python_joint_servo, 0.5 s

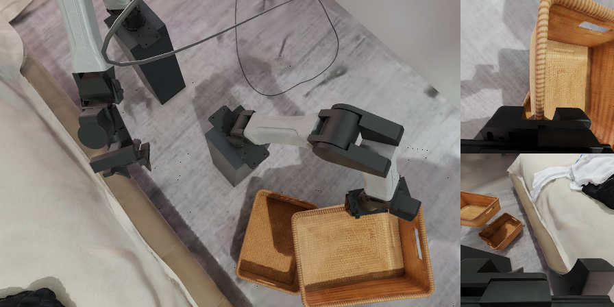R joints 53 110 69 -1 -11 -9, 271 154 488, 28 70 -66, 92 -38 0, 55. L joints 112 130 72 -17 -1 -34, -128 623 330, -10 23 -97, 56 82 13, 14. Camera 172 411 1252, -15 -17 -97, -75 66 0
right.servo_j([0.928, 1.922, 1.205, -0.018, -0.191, -0.166])
right.gripper.move(0.055)
left.servo_j([1.960, 2.277, 1.250, -0.297, -0.009, -0.599])
left.gripper.move(0.014)

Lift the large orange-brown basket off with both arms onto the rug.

right.servo_j([0.923, 1.933, 1.193, -0.031, -0.201, -0.168])
right.gripper.move(0.054)
left.servo_j([1.998, 2.351, 1.340, -0.327, -0.138, -1.025])
left.gripper.move(0.000)
